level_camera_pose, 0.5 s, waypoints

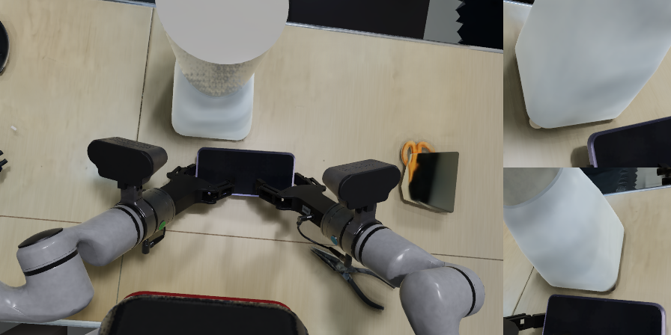R 124 774 72, -43 79 44, 90 39 19, 66. L 7 788 83, 50 78 38, 86 -39 -32, 66. Camera 848, 10 99 12, 100 -10 0
R531693268457579544590539519066 L502697271550578538586461468066

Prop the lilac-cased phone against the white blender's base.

R517690271454563562589535530066 L495693272554559559584461462066
